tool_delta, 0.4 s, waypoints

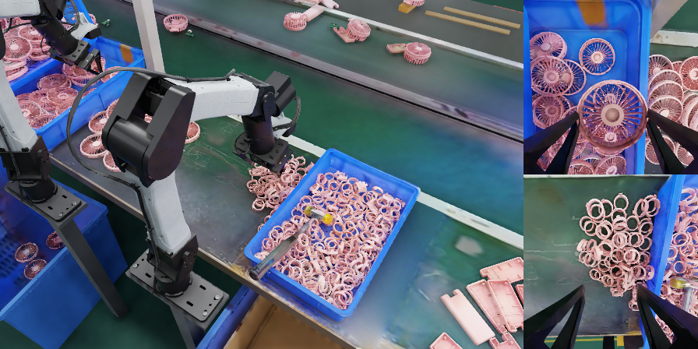R 10 682 627, 11 98 17, 83 0 -55, 71. L -499 653 983, 18 93 33, 88 0 -47, 88. Camera 775, 0 75 66, 100 0 0

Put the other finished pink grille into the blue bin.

R500500500500500500499 L494461531497504504488
